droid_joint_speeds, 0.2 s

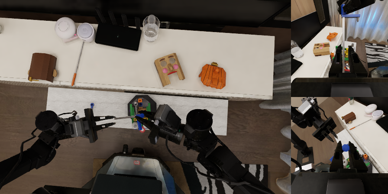R joints 43 85 -74 1 23 -6, 353 -20 341, 27 92 -28, 84 -37 -41, 13. L joints -27 83 -39 -48 -46 25, 329 67 287, 27 -96 -8, -96 -27 -1, 15. Camera 384 -34 870, 5 1 -100, 8 -100 -1

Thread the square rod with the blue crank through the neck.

[0.01, -0.09, -0.11, 0.18, -0.18, -0.06, 1.00, 0.00, 0.00, 0.00, 0.00, 0.00, 0.00, 0.86]
